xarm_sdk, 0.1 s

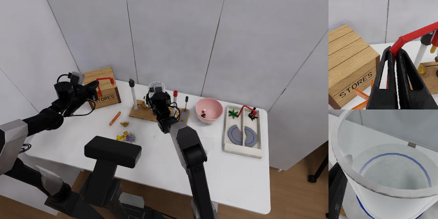R 503 -2 178, 87 37 -32, 39 -92 0, 84. L 396 238 312, 97 -15 -19, -15 -99 1, 7. Camera -138 -195 965, 57 14 -81, 24 -97 0
right.set_servo_cartesian([503.2, -2.1, 178.3, -179.7, -71.6, 22.7])
right.set_gripper_position(727)
left.set_servo_cartesian([396.0, 238.5, 311.7, 177.6, -78.9, -6.4])
left.set_gripper_position(64)

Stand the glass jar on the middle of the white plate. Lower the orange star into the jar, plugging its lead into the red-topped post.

right.set_servo_cartesian([503.9, -3.9, 185.4, -179.3, -72.6, 22.3])
right.set_gripper_position(378)
left.set_servo_cartesian([396.5, 221.4, 324.9, 177.5, -79.5, -10.6])
left.set_gripper_position(0)
